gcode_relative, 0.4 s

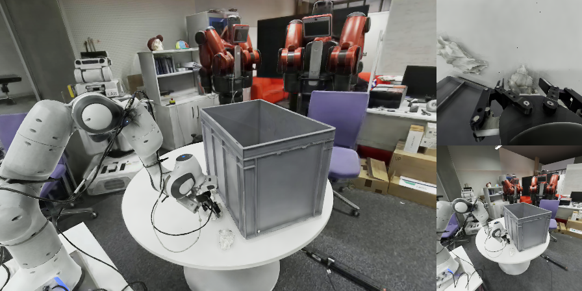R 588 -142 17, 24 -13 -96, 7 99 -11, 87. Camera 57 -757 742, 64 65 -41, 68 -73 -7

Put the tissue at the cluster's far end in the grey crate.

G91 G1 X0.2 Y0.4 Z0.0 A0.0 B0.0 C0.0 S86.8
